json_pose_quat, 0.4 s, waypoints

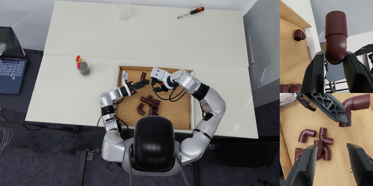R 294 -19 164, 8 54 -84, 95 -29 -10, 38. L 329 24 120, 46 -89 3, -21 -8 97, 22. Camera -24 53 1003, 32 0 -95, 5 -100 2
{"right": {"position": [0.294, -0.019, 0.164], "rotation": [0.204, -0.780, -0.558, -0.195], "gripper": 0.038}, "left": {"position": [0.329, 0.024, 0.120], "rotation": [0.673, 0.692, 0.086, 0.247], "gripper": 0.022}}

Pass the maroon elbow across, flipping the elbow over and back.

{"right": {"position": [0.294, -0.018, 0.164], "rotation": [0.203, -0.781, -0.557, -0.197]}, "left": {"rotation": [0.478, 0.660, -0.241, 0.527], "gripper": 0.010}}
